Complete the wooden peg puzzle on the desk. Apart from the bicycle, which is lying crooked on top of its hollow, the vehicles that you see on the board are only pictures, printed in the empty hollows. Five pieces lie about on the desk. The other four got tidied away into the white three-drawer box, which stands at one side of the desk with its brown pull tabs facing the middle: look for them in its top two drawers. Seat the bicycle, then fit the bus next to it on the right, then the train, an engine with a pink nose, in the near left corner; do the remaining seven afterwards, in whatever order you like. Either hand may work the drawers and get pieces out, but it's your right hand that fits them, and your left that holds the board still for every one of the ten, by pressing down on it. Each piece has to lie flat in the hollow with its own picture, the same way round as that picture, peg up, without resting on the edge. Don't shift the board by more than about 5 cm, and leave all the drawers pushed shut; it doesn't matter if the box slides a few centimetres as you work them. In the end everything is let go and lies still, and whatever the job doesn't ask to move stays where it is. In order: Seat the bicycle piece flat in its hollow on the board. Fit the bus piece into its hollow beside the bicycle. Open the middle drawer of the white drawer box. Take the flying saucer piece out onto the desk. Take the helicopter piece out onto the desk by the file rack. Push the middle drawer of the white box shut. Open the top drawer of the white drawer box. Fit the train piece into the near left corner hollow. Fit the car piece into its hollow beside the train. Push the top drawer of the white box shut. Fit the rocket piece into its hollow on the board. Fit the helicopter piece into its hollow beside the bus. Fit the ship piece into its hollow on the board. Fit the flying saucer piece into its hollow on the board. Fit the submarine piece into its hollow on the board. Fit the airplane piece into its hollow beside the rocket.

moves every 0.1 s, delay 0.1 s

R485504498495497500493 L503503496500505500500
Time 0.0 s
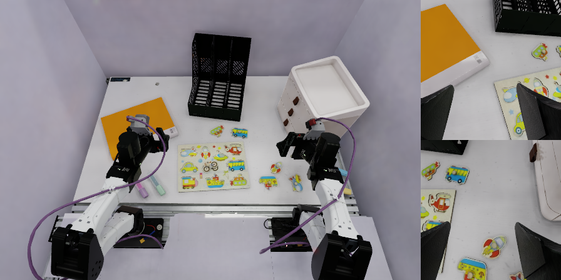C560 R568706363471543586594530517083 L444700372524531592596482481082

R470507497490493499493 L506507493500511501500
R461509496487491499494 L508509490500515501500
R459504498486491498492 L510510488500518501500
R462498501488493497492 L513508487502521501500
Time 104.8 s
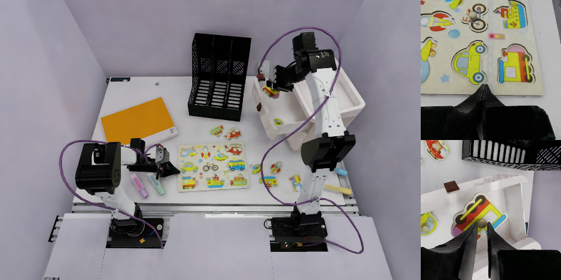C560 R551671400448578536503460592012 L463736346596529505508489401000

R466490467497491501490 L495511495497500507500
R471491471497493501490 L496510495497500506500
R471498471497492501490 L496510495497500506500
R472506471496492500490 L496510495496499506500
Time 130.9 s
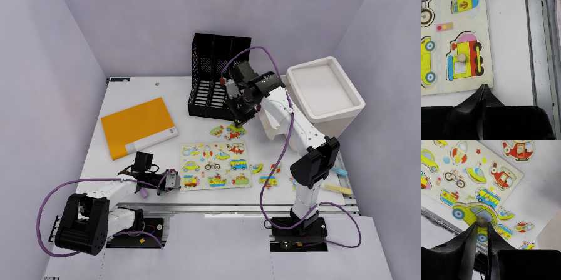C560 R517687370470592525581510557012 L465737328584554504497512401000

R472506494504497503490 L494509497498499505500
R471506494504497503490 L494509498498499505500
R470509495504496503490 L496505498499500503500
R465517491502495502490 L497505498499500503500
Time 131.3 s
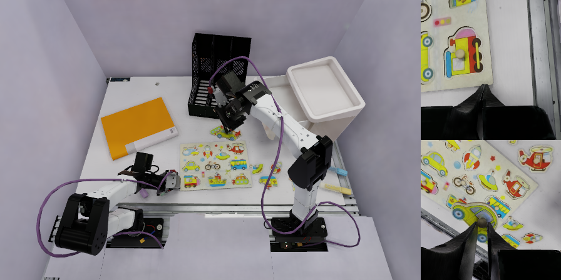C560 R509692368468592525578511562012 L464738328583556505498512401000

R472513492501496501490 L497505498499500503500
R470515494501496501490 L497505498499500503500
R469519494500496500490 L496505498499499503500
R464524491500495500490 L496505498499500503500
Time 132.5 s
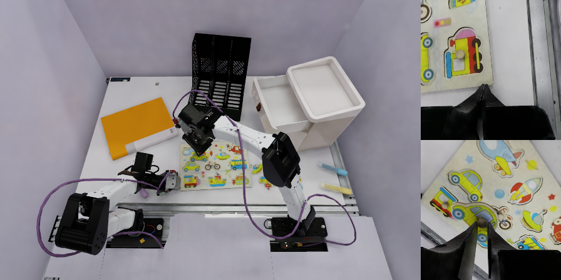C560 R480720356468594514564511576012 L464738328583556505497513401000

R463510496502495504490 L497504498498499503500
R470504498502497504490 L497504498498499503500
R478503500502498504490 L497504498498499503500
R483502501502499504490 L496504498498499503500
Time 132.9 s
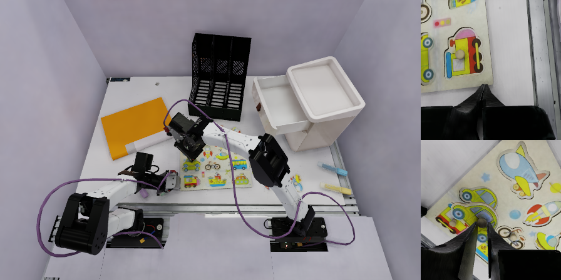C560 R473727354468594512560511579012 L464738328583556505497513401000

R485502501502499504490 L496504499498499503500
R487505500502499503490 L496504498498499503500
R490508497 L497504498498499503500
R493510495 L497504498498499503500
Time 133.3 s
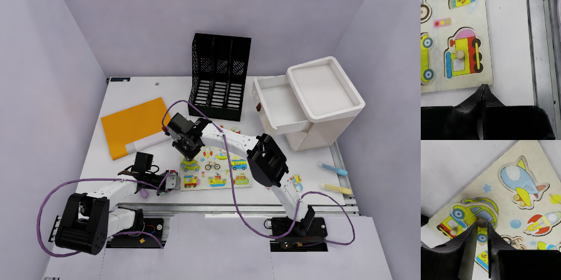C560 R470728356464592514560511580012 L464738328583556505497513401000

R494511495 L497504498498499503500
R495510496 L496504498498499503500
R495510496 L496504498498499503500
R496507496 L496504498498499503500
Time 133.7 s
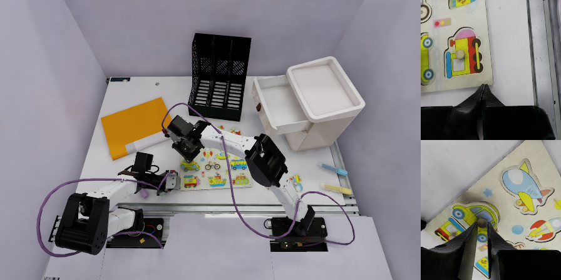C560 R469731355464592514559511580012 L464738328583556505497513401000

R495504496 L497504498498499503500
R495502496 L497504498498499503500
R496501496 L497504498498499503500
R496501495 L496504498498499503500
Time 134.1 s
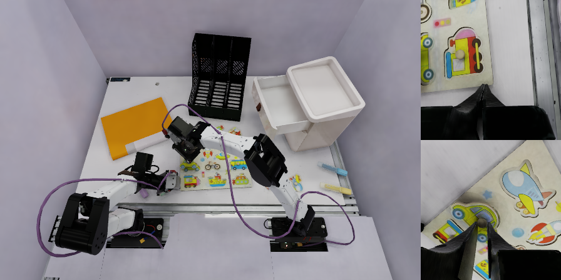C560 R469733356464592514559511580012 L464738328583556505497513401000

R496501495 L496504498498499503500
R497501495 L496504498498498503500
R497500497 L497504498498499503500
R498497499 L497504498498499503500
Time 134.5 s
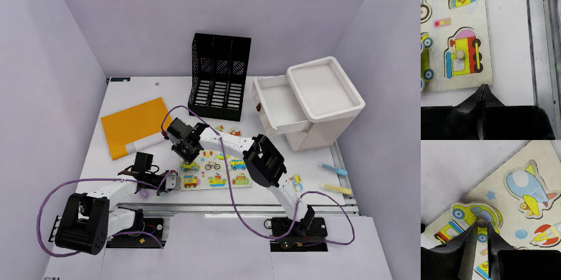C560 R468734355464592513559511580012 L464738328583556505497513401000

R499496501 L496504498498499503500
R500496502 L496504499498499503500
R500496502 L496504499498499503500
R500496502 L497504498498499503500
R500496502 L497504498498499503500
R500497502 L497504498498499503500
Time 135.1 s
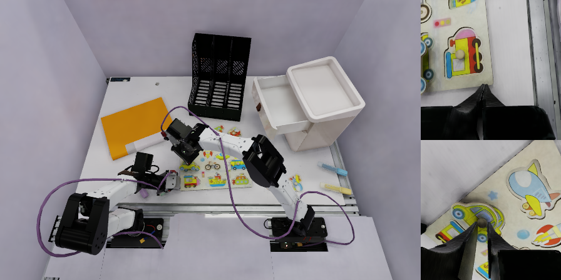C560 R468734354464592513559511580012 L464738328583556505497513401000

R500498501 L496504498498499503500
L496504498498499503500
L496504498498499503500
L497504498498499503500
L497504498498499503500
L497491498498499503500
L496477498498499503500
L503471502498499502500
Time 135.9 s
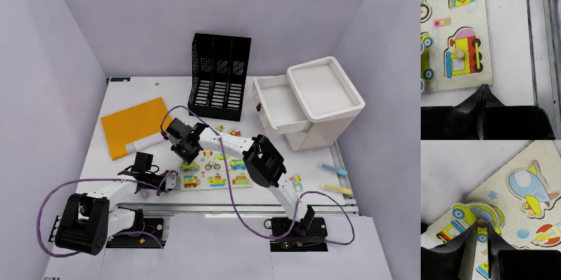C560 R468733354464592513559511580012 L464738328582557505497512401000

L512467507
L514475506
L511483503497501498500
L506487503498500498500
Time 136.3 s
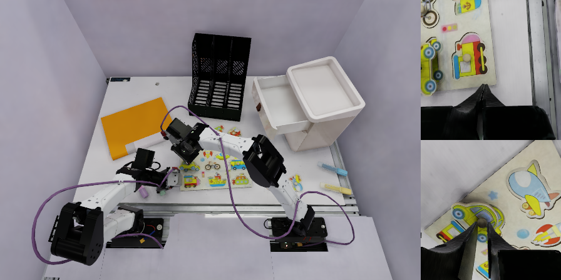C560 R468733354464592513559511580012 L465733329580560505497512401000

L506486504
L506486504500500497500
L507486504500500496500
L506487504501501496500
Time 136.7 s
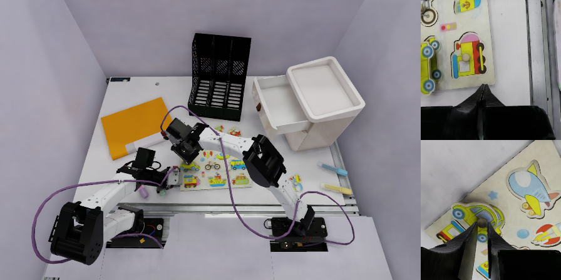C560 R468733354464592513559511580012 L465732329580560504497510401000

L505490502501501497500
L504493499500501497500
L504496498500501497500
L503497498
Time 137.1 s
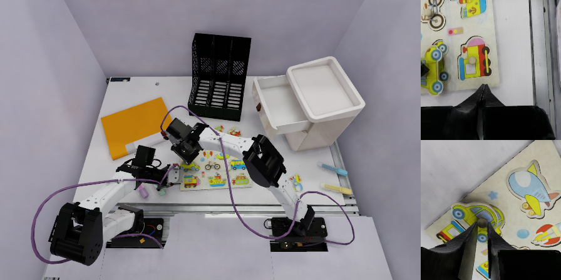C560 R468733354464592513559511580012 L465730330580560505498511401000

L502499498
hold
hold
hold
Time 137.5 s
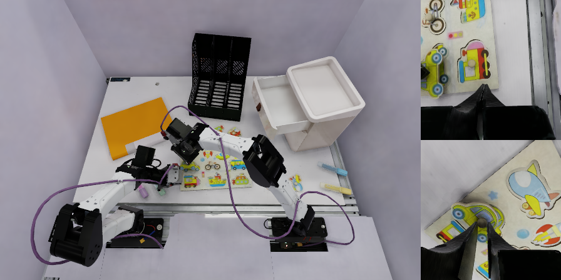C560 R468733354464592513559511580012 L466729330581558504498511401000

hold
L499502500
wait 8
L499507499
L499513499
L499517500
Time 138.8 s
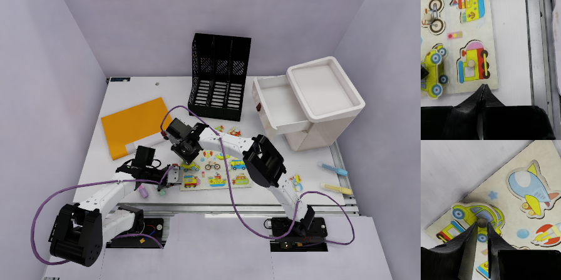C560 R468733354464592513559511580012 L466730329582558504497511401000

L499517501
L500511503
L500508505
L500506505
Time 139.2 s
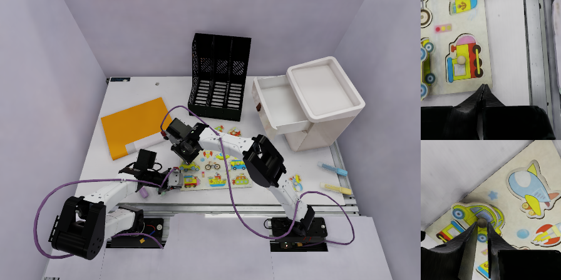C560 R468733354464592513559511580012 L466735328581558503497509400000

L500507504
L499508503
L499508504
L497511502
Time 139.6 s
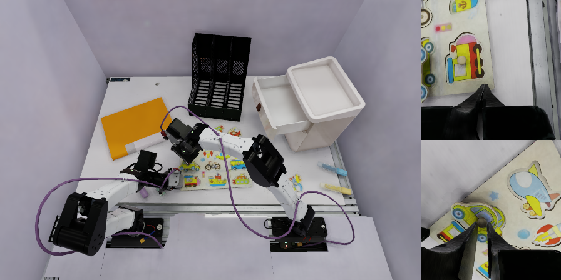C560 R468733354464592513559511580012 L466737329582557503496510401000

L496511501
L494511499499499504500
L493511499499499505500
L492511498498498506500
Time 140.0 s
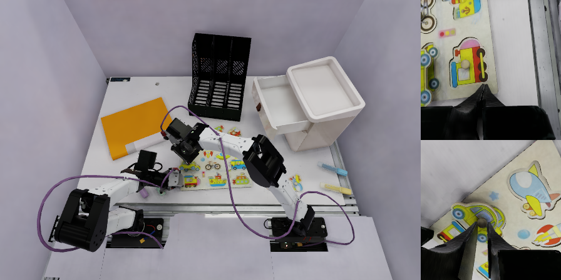C560 R468733354464592513559511580012 L467737330584554503495513401000

L492511498498498506500
L492511498498498506500
L492511498498498506500
L492511498498498506500
R504501501 L492511498497497506500
R507502503500499500490 L492511498497497506500
R508503502 L492511498497497506500
R509504501 L492511498497497506500
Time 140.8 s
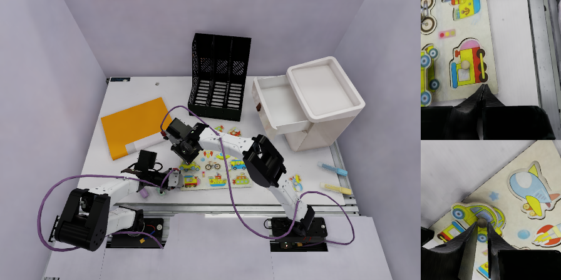C560 R468733354464592513559511580012 L468737330584554503495513401000

R513505502500497499490 L492511498497497506500
R515505502 L491511498497497506500
R513504502 L492511498497497506500
R509503501 L492511498497497506500
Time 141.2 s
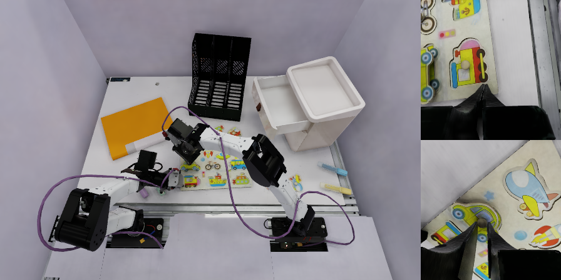C560 R469735355465593513558511581012 L468737330584554503495513401000

R506501500 L492511498497497506500
R505500499 L492511498497497506500
R505500498 L492511498497497506500
R506499498 L492511498497497506500
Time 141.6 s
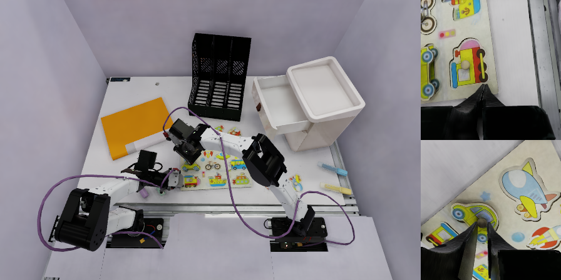C560 R470737355465593513558510581012 L468737330584554503495513401000

R505498498 L492511498497497506500
R506498498 L492511498497497506500
R506498498 L492511498497497506500
R505498498 L492511498497497506500
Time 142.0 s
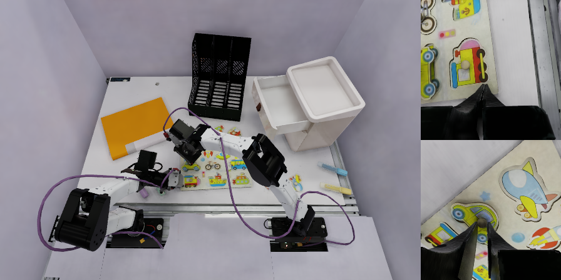C560 R471737355465593513558510581012 L468737330584553503495513401000

R502497500 L492511498497497506500
L492511498497497506500
L492511498497497506500
R500502499 L492511498497497506500
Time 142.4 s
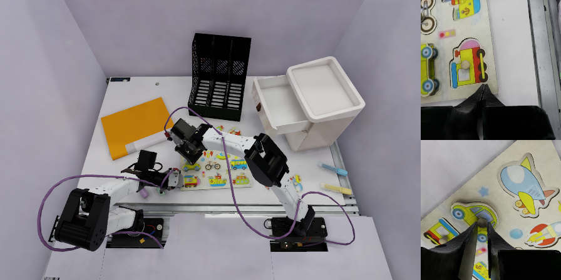C560 R471736355464592513557510582012 L468737330584553503495513401000

R500502499 L492511498497497506500
L492511498497497506500
L492511498497497506500
L492511498497497506500
R501506499499500499490 L492511498497497506500
R502510498498500498490 L492511498497497506500
R502513498498500498490 L491511498497497506500
R503516498498500497490 L492511498497497506500
R504518498497500496490 L492511498497497506500
R504518498497500496490 L491511498497497506500
R504519498497500496490 L492511498497497506500
R503516498498500497490 L492511498497497506500
R503514499498500497490 L492511498497497506500
R503514499498500497490 L492511498497497506500
R503514499498500497490 L492511498497497506500
R503514499498500497490 L492511498497497506500
R503514499498500497490 L492511498497497506500
R503514499498500497490 L492511498497497506500
R502513498498500497490 L492511498497497506500
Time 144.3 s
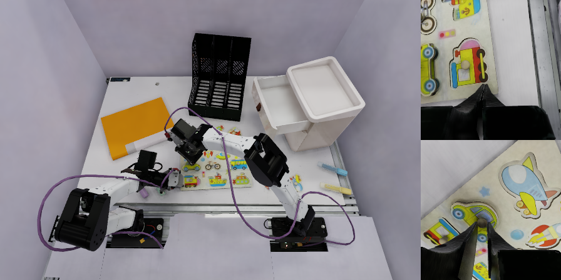C560 R472737355464593512556511582012 L468737330584553503495513401000

R502509499 L492511498497497506500
R501506499 L492511498497497506500
R501506499 L492511498497497506500
R501506499 L492511498497497506500
R501506499499500499524 L492511498498497506500
R501506499499500499524 L492511498497497506500
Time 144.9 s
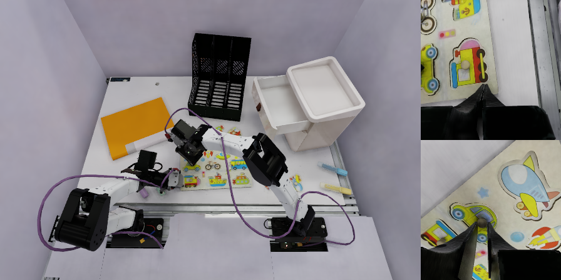C560 R472738355465593511557511582013 L468737330584553503495513401000

R501505499500500499521 L492511498497497506500
R505507503502502497500 L491511498497497506500
R505507503502502496500 L492511498497497506500
R505507504502502496500 L492511498497497506500
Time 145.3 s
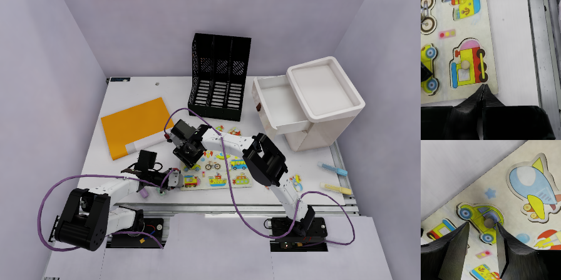C560 R471738353463592508555515582034 L468737330584553503495513401000

R505507504502502497500 L491511498497497506500
R506495503502502496500 L491511498497497506500
R505482503502502497500 L492511498497497506500
R506471503502502497500 L492511498497497506500
R505459502502502497500 L492511498497497506500
R513455510502496495500 L492511498497497506500
R523456517502492492500 L492511498497497506500
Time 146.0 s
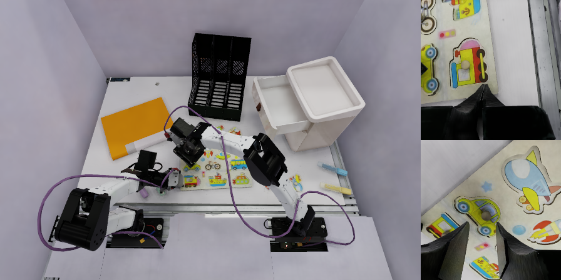C560 R472734354467594509556512582034 L468737330585553503495513401000

R531464518501489490500 L491511498497497506500
R540472519501487486500 L491511498497497506500
R545476516501485484500 L492511498497497506500
R539476512501485485500 L492511498497497506500
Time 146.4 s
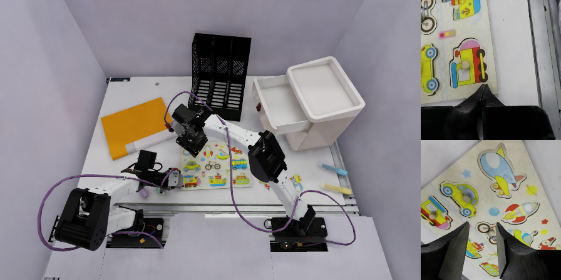C560 R477726361471595509551507586034 L468737330585553503495513401000

R540472512502484486500 L492511498497497506500
R541469514503483486500 L492511498497497506500
R539471512503485487500 L492511498497497506500
R541469514504485487500 L492511498498497506500
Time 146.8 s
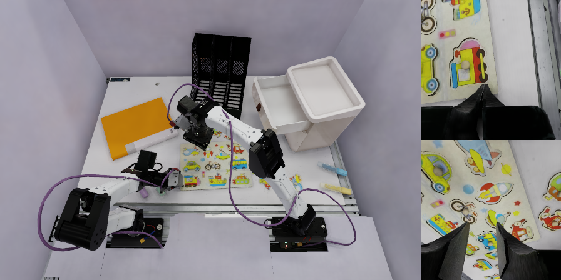C560 R487721367483598507539500592034 L468737330585553503495513401000

R542469514505484487500 L492511498497497506500
R539471512505485488500 L492511498497497506500
R540470514507484488505 L492511498497497506500
R541467516508483488505 L492511498497497506500
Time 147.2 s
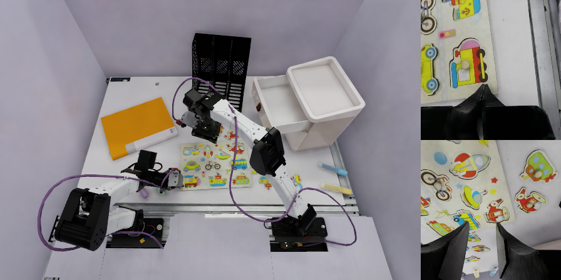C560 R499716373495599509525493597034 L468737330585553503495513401000

R536466514508485490500 L492511498497497506500
R539460515509485490500 L492511498497497506500
R541455516510484490500 L492511498497497506500
R537454513510486492500 L492511498497497506500
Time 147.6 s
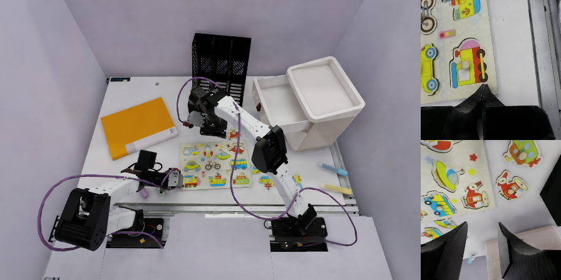C560 R508715379504599513510487599038 L468737330585553503495513401000

R539452514510485491500 L492511498497497506500
R540452515510485490500 L492511498497497506500
R535457512508486491500 L492511498498497506500
R537456513508486490500 L492511498497497506500
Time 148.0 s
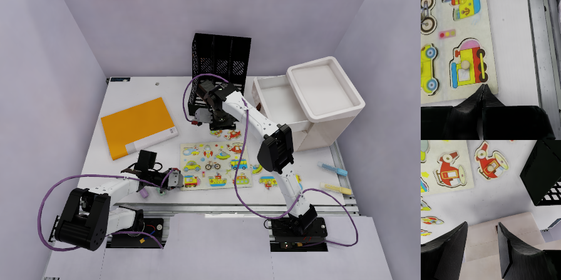C560 R516709384509598519497481598038 L468737330585553503495513401000

R539454514508485489500 L492511498497497506500
R534456511508487490500 L491511498497497506500
R538458513509485490500 L492511498497497506500
R540462515509484489500 L492511498498497506500
